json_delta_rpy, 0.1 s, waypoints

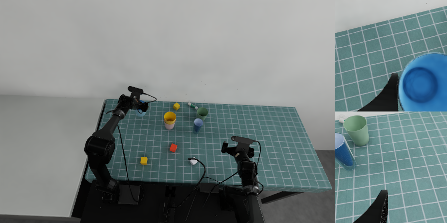R 230 -325 219, 76 -10 -65, -14 -99 0, 99. L 450 210 218, 54 -13 -83, -24 -97 0, 77. Camera -184 27 1086, 57 1 -82, 6 -100 3

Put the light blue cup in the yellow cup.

{"right": {"position": {"x": 0.9, "y": -0.8, "z": -0.2}, "rotation": {"roll": -0.2, "pitch": 0.6, "yaw": 0.0}, "grip": 1.00}, "left": {"position": {"x": -20.1, "y": -93.4, "z": 19.1}, "rotation": {"roll": 0.0, "pitch": 0.2, "yaw": -13.2}, "grip": 0.65}}
